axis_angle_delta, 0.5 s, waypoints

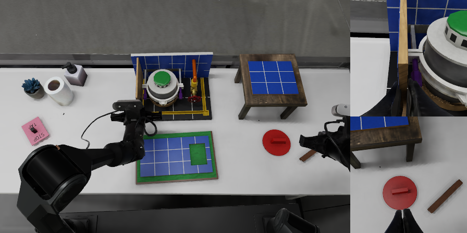R 203 -359 282, 60 -10 -80, -17 -99 0, 0. L 397 121 111, 91 0 -42, 1 -100 1, 6. Camera 3 5 849, 42 -1 -91, -2 -100 0

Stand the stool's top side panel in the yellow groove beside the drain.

right position: 0.0 0.0 -0.1; rotation: 0.78 0.60 0.20 0.5
left position: -0.1 0.1 -0.2; rotation: 1.00 0.03 -0.06 0.7; gripper: 0.0
